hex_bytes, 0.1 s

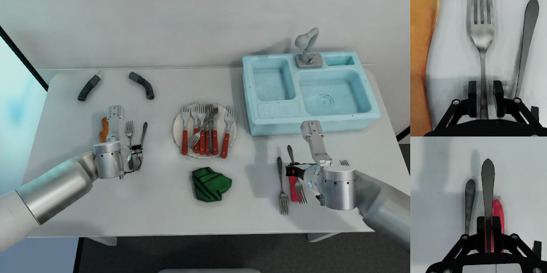R 257 779 302, -5 85 52, 100 0 9, 7. L -242 837 385, -7 85 52, 99 -1 16, 17. Camera 851, 0 89 45, 100 0 0

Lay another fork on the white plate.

81075380F7DD80582AFFF800800806800800800FFF
